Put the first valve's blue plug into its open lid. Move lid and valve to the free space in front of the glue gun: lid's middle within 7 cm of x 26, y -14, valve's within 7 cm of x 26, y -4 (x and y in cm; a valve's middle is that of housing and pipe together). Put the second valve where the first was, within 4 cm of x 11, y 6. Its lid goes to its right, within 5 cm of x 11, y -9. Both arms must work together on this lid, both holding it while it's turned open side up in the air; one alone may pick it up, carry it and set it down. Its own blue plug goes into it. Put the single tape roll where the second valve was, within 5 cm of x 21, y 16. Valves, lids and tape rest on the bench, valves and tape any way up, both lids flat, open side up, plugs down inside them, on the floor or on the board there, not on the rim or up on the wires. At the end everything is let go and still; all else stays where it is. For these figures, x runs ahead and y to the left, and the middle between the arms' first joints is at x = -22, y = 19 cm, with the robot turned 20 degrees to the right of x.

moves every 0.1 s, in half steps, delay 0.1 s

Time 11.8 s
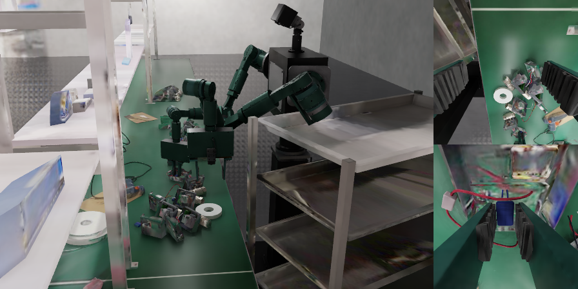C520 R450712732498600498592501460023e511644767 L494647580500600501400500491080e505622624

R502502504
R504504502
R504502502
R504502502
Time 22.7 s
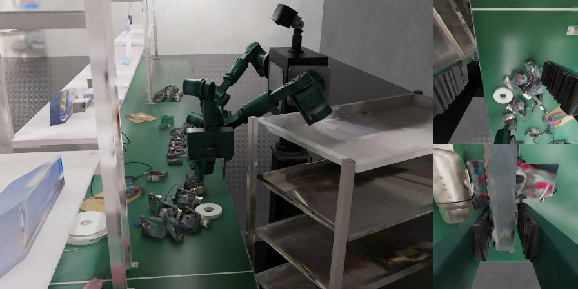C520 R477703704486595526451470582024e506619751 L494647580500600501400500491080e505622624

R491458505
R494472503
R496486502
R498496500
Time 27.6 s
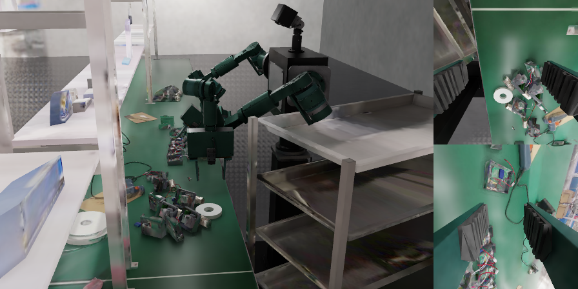C520 R456670754432573494427432495035e479621820 L494647580500600501400500491080e505622624

R512482537499504506500
R504492517e491482505
Re492484499
hold
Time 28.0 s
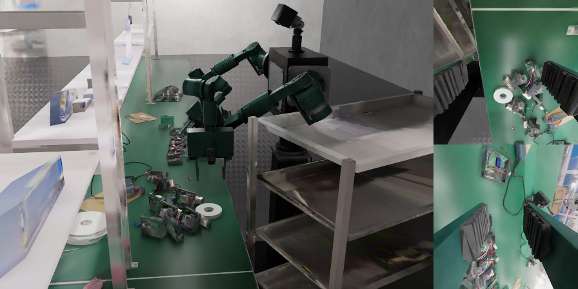C520 R458668759431572495428430496034e479620824 L494647580500600501400500491080e505622624

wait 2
Le500500500
L500502498500500496500e500500500
L500504496499500494500e500498500
L500504496499500492500e500498502
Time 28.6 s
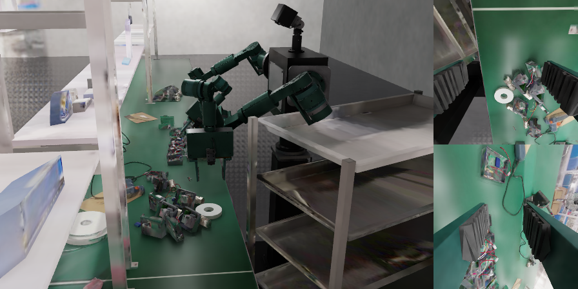C520 R458668759430572495428430496034e478619824 L494647580502600501400502492080e505622624

L502506496499502486500e498496500
L501506492498502484500e498494502
L501508490498502482500e498494502
L501510492498504480500e498494502
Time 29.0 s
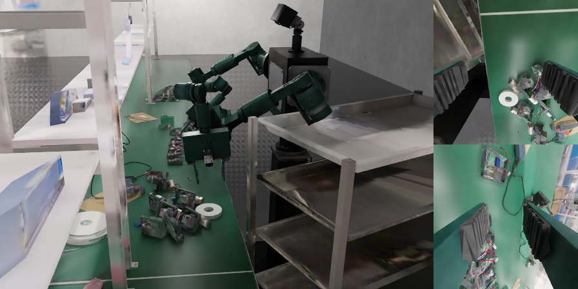C520 R458668759430572495428430496034e478619824 L494649579514599499401514493080e504621624

L501510490496504477500e498492502
L501510490497506476500e496492502
L499512490495508473500e496490502
L499514488495510473500e496490502
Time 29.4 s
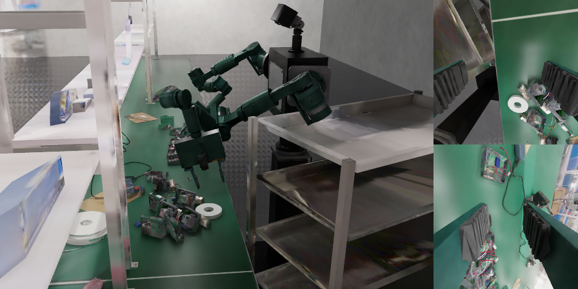C520 R458668759430572495428430496034e478619824 L494651577529596496404529496080e503619624

L497514488495512471500e496490502
L495514489495514471500e496488502
L493514491495516471500e496488504
L491516491493520471500e496488504
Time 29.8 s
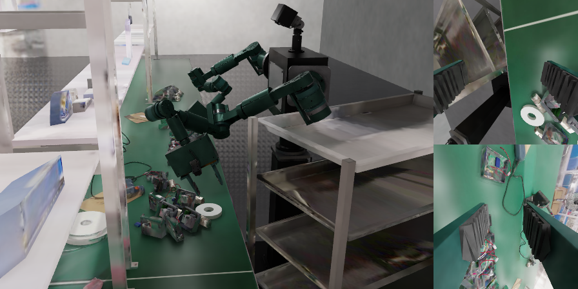C520 R458668759430572495428430496034e478619824 L493654574548587488413549504080e503617625

L487518493493524471500e496488504
L483520494495526473500e496486502
L480522498495528475500e496486502
L476524502495530475500e496486502
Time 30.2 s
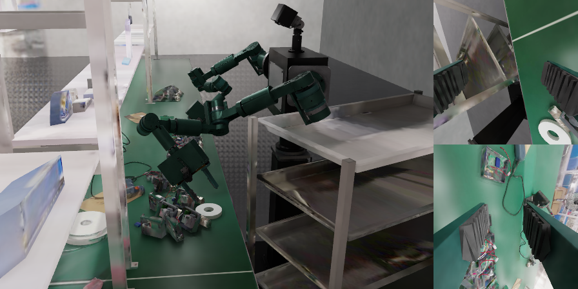C520 R458668759430572495428430496034e478619824 L490658572563573472429568517080e502614626

L471526505497534476500e494484501
L467530511498536478500e494484501
L462532518500538482500e496484502
L461534524502542484500e495484506
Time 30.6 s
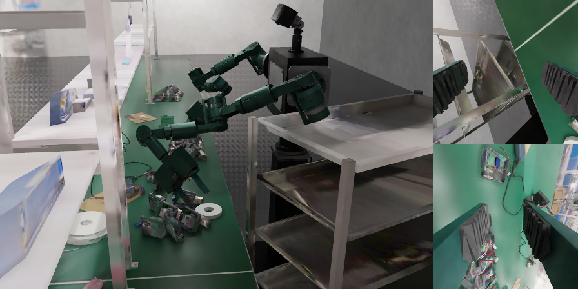C520 R458668759430572495428430496034e478619824 L484664575564563456445578531080e501611626

L458536532503542486500e496484504
L455538542505544488500e494484499
L456540552507546491500e496484502
L455540562509546493500e496486500
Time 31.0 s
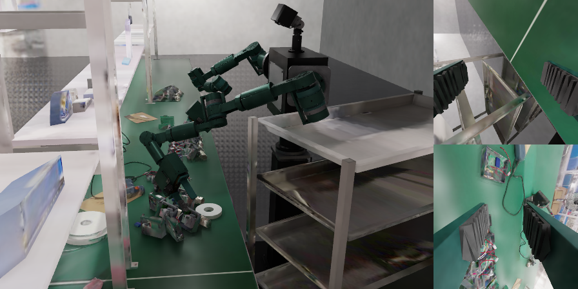C520 R458668759430572495428430496034e478619824 L474673583550558436469581550080e500608627

L457540570511546495500e494488495
L460538578513546495500e496488500
L463536587514544499500e496484502
L470532591516544500500e494480503
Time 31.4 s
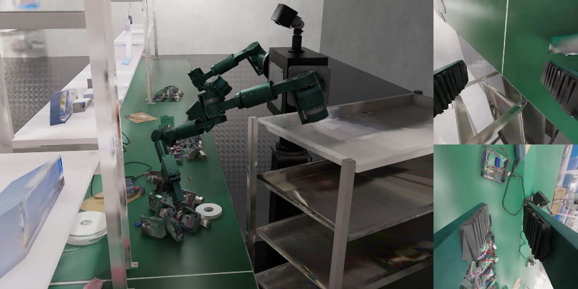C520 R458668759430572495428430496034e478619824 L464682600528563428491577564080e499605627

L475528602518544500500e496484504
L479524606520542502500e499488506
L487518609520540502500e498486504
L495514610522538502500e498488504
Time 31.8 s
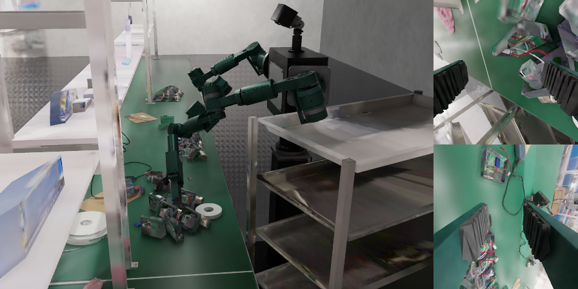C520 R458668759430572495428430496034e478619824 L461687619508572432511568573080e499602628

L499508610522536502500e498486500
L505502605520534504500e498488502
L509498604522532504500e498488500
L514494598522530502500e498488500
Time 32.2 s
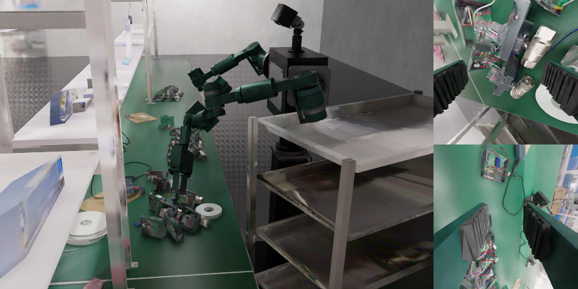C520 R458668759430572495428430496034e478619824 L461689643489582445530556577080e498599629

L517490590518528504500e498490502
L520488582518526504500e500492504
L520488575516522502500e498492500
L519488566514518501500e502494504
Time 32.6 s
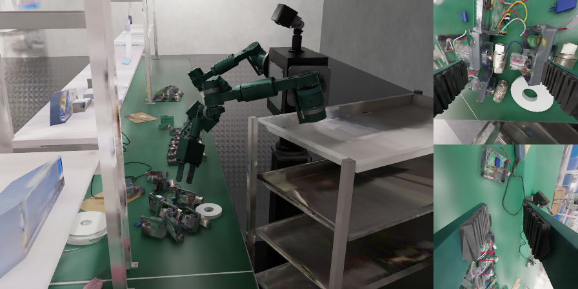C520 R458668759430572495428430496034e478619824 L465687662477589460544546577080e498597629

L517488552512514501500e500494500
L516490542510512501500e498494500
L511492531508510501500e498496500
L506494517504506500500e500498500
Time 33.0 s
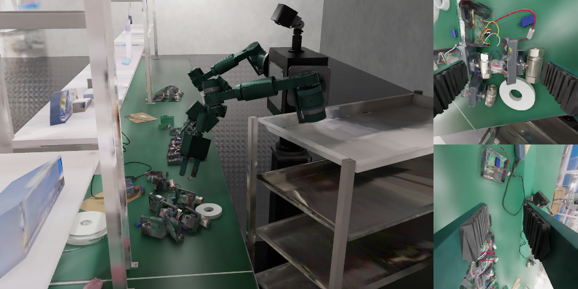C520 R458668759430572495428430496034e478619824 L468685672473591470551540576080e498596630

L503496506e500500500
L502498504
hold
hold
